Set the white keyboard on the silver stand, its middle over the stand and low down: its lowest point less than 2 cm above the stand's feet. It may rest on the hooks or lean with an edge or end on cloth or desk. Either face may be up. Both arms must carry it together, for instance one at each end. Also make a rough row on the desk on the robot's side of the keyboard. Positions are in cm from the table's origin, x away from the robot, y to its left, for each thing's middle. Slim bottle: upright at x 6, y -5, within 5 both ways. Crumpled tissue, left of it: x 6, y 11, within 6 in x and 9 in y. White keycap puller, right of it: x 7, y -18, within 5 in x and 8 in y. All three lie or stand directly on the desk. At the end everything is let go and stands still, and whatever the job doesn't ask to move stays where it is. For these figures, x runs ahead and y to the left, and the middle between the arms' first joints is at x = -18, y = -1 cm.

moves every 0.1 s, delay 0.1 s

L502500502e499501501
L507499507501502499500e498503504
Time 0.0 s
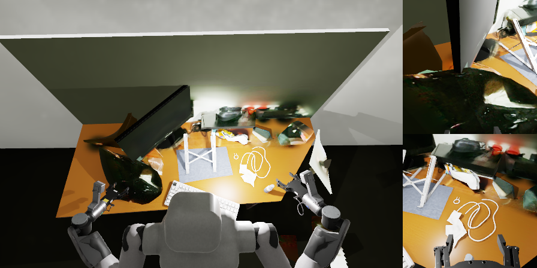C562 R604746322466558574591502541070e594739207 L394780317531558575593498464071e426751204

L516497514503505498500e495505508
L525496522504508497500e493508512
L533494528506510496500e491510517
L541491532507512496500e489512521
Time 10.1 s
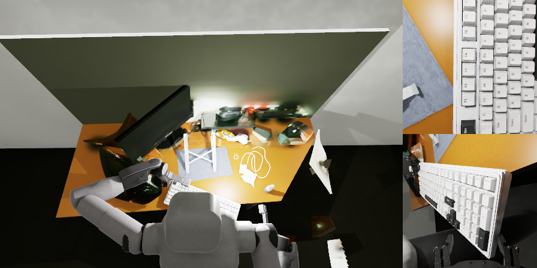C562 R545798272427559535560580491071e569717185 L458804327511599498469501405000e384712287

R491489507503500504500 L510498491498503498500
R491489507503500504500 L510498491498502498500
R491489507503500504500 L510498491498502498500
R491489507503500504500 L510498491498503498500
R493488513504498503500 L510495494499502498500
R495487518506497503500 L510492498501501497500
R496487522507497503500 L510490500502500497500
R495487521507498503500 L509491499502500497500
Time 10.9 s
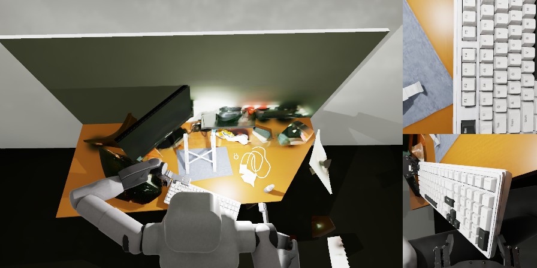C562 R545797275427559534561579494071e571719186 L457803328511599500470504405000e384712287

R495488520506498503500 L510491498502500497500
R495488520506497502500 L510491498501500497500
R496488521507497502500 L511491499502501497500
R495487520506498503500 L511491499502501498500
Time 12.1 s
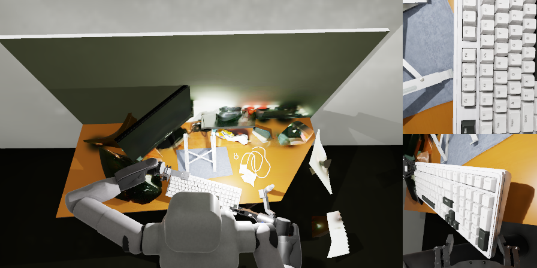C562 R549795292427558537565575510071e581730194 L457795338512598516480519404000e382710284

R494487517505498502500e516502508 L511493498501501497500
R492488516505496501500 L511492499502501497500
R492488517506497501500 L510492500503501498500
R492488517506497502500 L510493499502501498500
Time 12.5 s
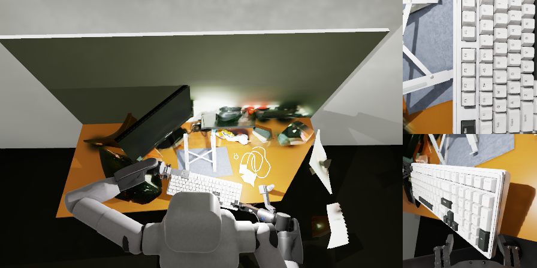C562 R550794298429559538568572514071e586732197 L457793340513597520482522404000e382709284

R492489516505497502500e514504510 L510493500502501497500
R491489517505497501500e516503511 L510493500503501497500
R491489517505497501500 L509493500503500498500
R491488516505497501500 L509494499
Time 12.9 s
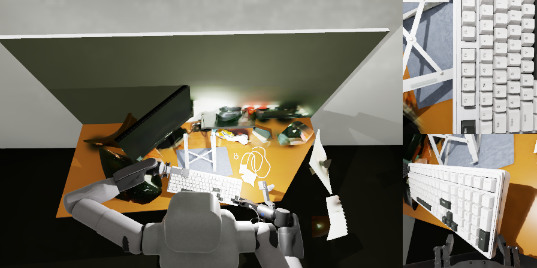C562 R551794303430560539569569519071e590734200 L457791343513596526485527405000e381709283

R490488516505497502500 L510494500502501498500
R489488517505497502500e513504511 L509494502503501497500
R489489517505497501500e515502512 L509494501503501497500
R490489514504497501500 L509495499502501498500
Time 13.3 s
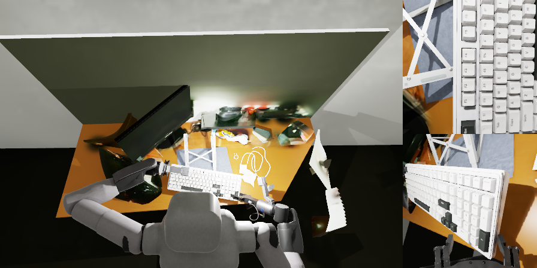C562 R551793309431560541571566523071e593736204 L456789346512594531488532406000e381709282

R489489515504497501500 L509495499502501498500
R489489516505497501500 L509494501502501497500
R488489517505497501500e511504512 L508494501502501497500
R489490515505498502500e512501511 L509495500502502498500
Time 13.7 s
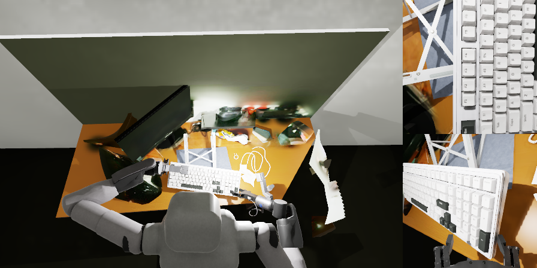C562 R551793315433561542574563526071e596739208 L455788348512593535491536407000e381709281

R488490514505497502500 L508496501502501498500
R487490514504497501500 L508495502502501498500
R487489516505497501500 L507495502503501498500
R487489515505497502500 L507496502503501498500
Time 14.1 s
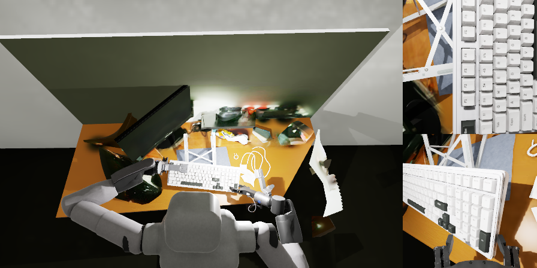C562 R550793320435561544575559529071e599740212 L454787351511591539494540408000e380709280

R487490515504497501500 L507496501502501498500
R487490516504497501500e510503514 L508496502502502498500
R486489516505497501500e511501514 L507495503502501497500
R486490513505497502500 L507496502502501497500
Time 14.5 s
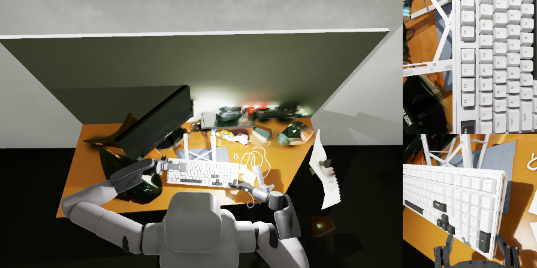C562 R549792326436562546577555532071e602742217 L452786354511590543496543410000e380710279

R485490513504497502500 L507496502503501498500
R486490514504498502500 L507497503503502498500
R485490515504497502500 L507496503502502498500
R486490513504497501500 L507496503502502498500
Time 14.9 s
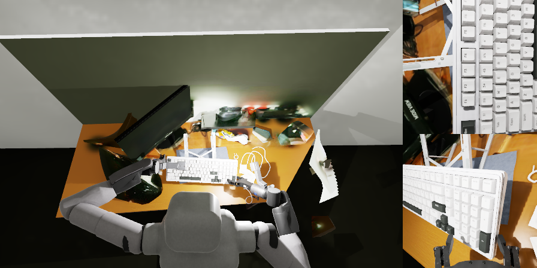C562 R547792332437561547577553535071e603744222 L450785356510588546498547412000e379710278

R486490514505497501500 L508496503503502498500
R485490514505497502500e507503514 L507497504503501497500
R485490514504497502500e507503515 L507497504503501497500
R486490512504497502500 L507497503502502498500
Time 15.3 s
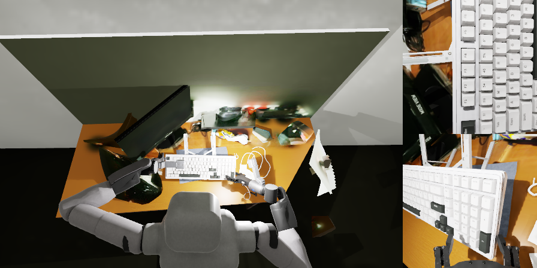C562 R546792337438561549578549538071e604746226 L448784359509586550501551414000e379710277

R486491513504497502500 L508497503502502498500
R486491514504497502500 L508496504503501498500
R486491515505497501500 L508496505503501497500
R486490513505497502500 L508497503502502497500
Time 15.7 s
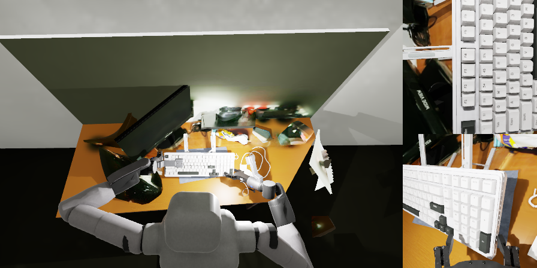C562 R544792343438560550579546541071e605748231 L445784362508584554503554416000e379710276

R486491512504497502500 L508497504502502498500
R486492513504496502500 L508498504503501498500
R486491515504496502500 L508498506504501498500
R487491513504496503500 L508498504503502498500
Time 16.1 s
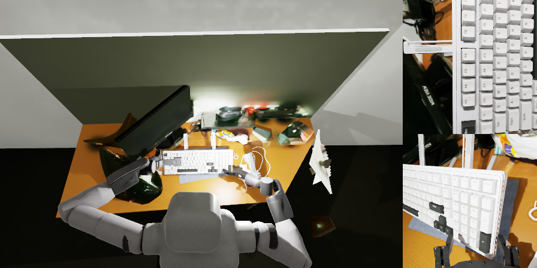C562 R543792348438559552579543544071e606750236 L443784365507582557505557418000e379711276

R487495510504497503500 L509502503502502498500
R488501509503497503500 L510506503502502497500
R488504508503497503500 L511509503501502497500
R489499505502497503500 L512506501501502498500
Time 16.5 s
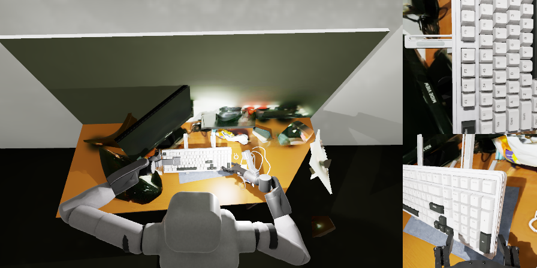C562 R541795352437558552578542547071e606751240 L442786367507580559507559420000e379712275

R490497502501498503500 L513504500501503498500
R490498500501498503500 L513505498500503498500
R490498499502498503500 L513504497500503498500
R490498498501498503500 L514503497500503498500
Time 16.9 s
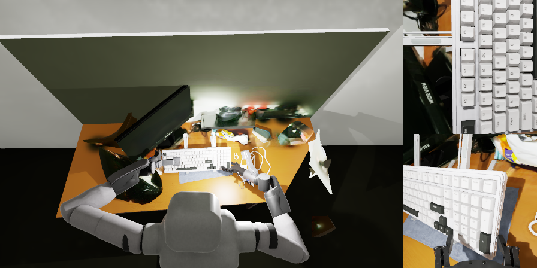C562 R541797354437557552577542548071e605752242 L441789368507580560507560420000e379713276

R491498497500498503500 L514502497500503498500
R491499497500498503500 L514502497500503498500
R491500496 L514502497500504498500
R491501496 L515503496500504498500
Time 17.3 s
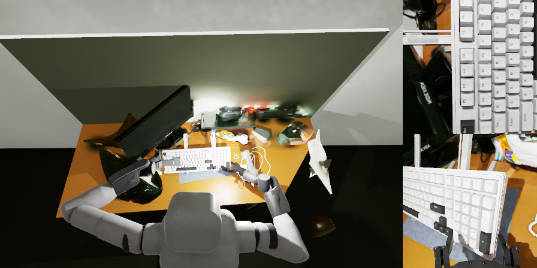C562 R541797354436556553577542548071e605752242 L441790368506579560507560420000e379713276

R494502495 L512503496499503498500
R497503495 L509503496499503498500
R500503494 L506503496499503498500
R503503494 L503502496499503499500
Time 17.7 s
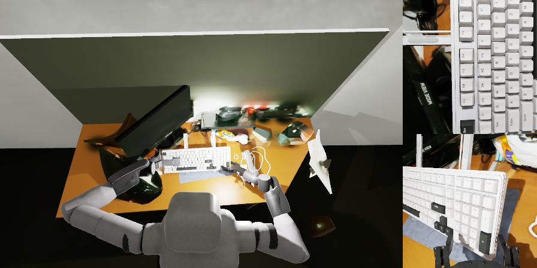C562 R541797354436555553576542549071e605752242 L441791368507579561507560421000e379713276

R505502497 L499502496
R508500500 L495500498
R510496501 L492495499
R510491501 L492491499
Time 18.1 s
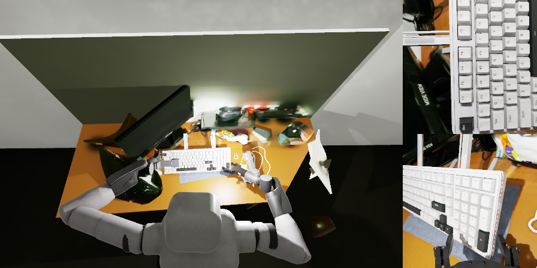C562 R543798353434555551575544550071e607751241 L440791367510580560505559420000e378712274

R508488500 L495486500
R506486500 L496484501
R505485500 L497484501
R504485501 L497484501
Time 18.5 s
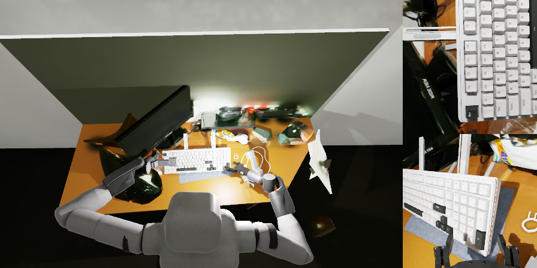C562 R545793353434555551575544549071e608749241 L438786367510580559505559420000e377710271

R504485501 L497483501
R504486500 L497484501
R503491500 L499490501
R502497500 L501496501
